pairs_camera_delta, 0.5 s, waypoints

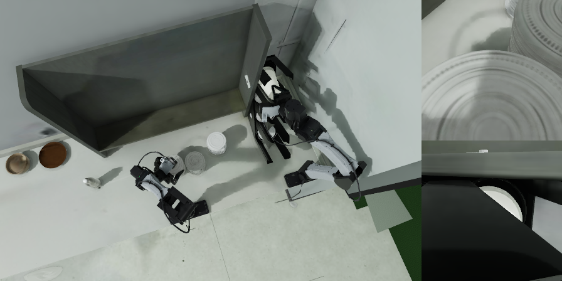R 267 -201 1242, -35 -73 58, -11 -58 -80, 60. L -179 121 1443, 56 -41 72, 75 63 -22, 98. Camera 1509, -1 -28 -96

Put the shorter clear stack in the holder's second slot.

R: position x=+0 y=-2 z=-7 rotation rx=-0.4 ry=-0.1 rz=+0.2 grip=-5 | L: position x=+1 y=-1 z=-2 rotation rx=+0.5 ry=+0.0 rz=+0.0 grip=-5
